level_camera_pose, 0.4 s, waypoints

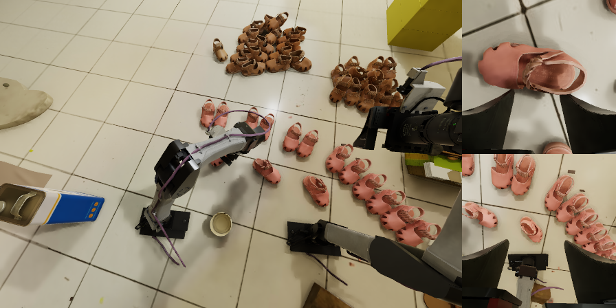R 382 413 177, 7 88 46, 99 -2 -11, 87. L -40 691 255, -48 83 29, 56 3 83, 69. Camera 728, -4 94 34, 100 4 0
R595603294507588546599498489087 L490673314452583529556503583069

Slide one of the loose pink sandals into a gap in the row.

L489674316450582528550501586069
